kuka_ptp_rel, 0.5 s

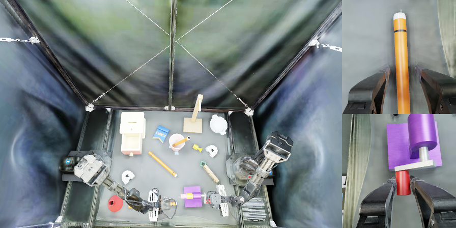R joints 60 -14 55 -58 40 103, -190 -228 87, -4 64 -77, 100 4 -2, 17. L joints -34 22 17 35 30 -66, -211 37 15, 4 -49 -87, -100 -7 0, 40. Camera -228 11 1225, 45 -1 -89, 2 -100 3

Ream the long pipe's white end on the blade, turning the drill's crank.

R: PTP_REL {A1 -0.16, A2 0.42, A3 -0.26, A4 -0.51, A5 -0.10, A6 0.04}
R: GRIP(0.0)
L: PTP_REL {A1 0.02, A2 -0.15, A3 -0.03, A4 -0.08, A5 0.13, A6 0.10}
L: GRIP(0.0)
